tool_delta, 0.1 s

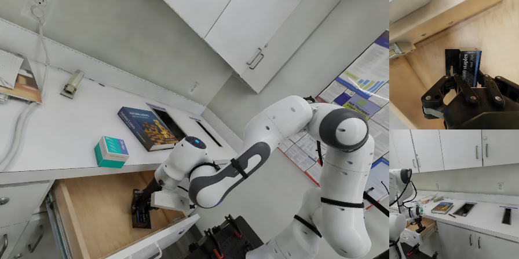R 152 538 525, 0 100 0, -92 0 -39, 40. Camera 401, 22 29 93, 80 -60 0

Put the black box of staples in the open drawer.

R499501498500500500460
